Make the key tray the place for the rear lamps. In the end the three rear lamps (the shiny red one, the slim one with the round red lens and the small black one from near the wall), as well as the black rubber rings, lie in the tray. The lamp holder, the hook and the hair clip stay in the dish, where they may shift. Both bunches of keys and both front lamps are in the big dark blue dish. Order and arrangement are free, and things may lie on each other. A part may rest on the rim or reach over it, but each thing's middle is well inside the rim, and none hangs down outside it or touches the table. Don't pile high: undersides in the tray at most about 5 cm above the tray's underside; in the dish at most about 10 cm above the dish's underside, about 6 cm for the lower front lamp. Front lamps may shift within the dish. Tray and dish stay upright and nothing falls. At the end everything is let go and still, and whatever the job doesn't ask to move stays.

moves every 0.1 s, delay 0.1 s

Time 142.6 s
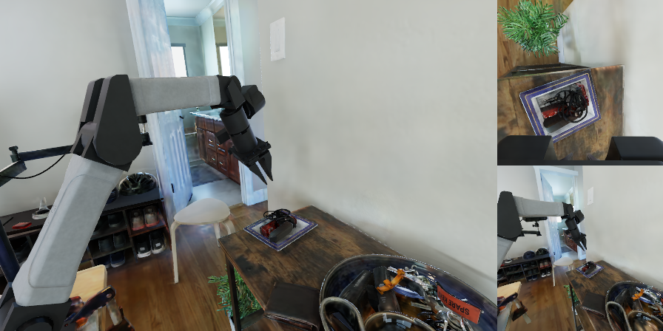C519 R510563395530591529585461536015

hold
hold
hold
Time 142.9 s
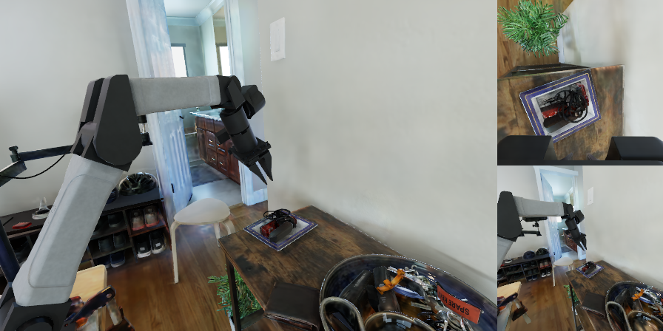C519 R510563395530591529585461536015

done
